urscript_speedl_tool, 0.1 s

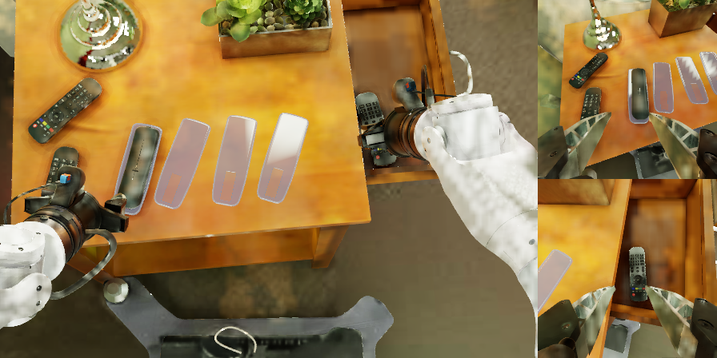R 197 1070 397, -19 91 37, 97 11 23, 54. L -265 1002 272, 11 82 56, 98 1 -20, 59. Camera 1099, 0 96 29, 100 0 0

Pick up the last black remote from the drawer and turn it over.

speedl(in_tool([-0.072, 0.019, 0.177, 0.05, 0.00, -0.01]), a=5) # right
rq_move(125) # right
speedl(in_tool([-0.003, -0.013, -0.054, 0.00, 0.00, 0.00]), a=5) # left
rq_move(114) # left
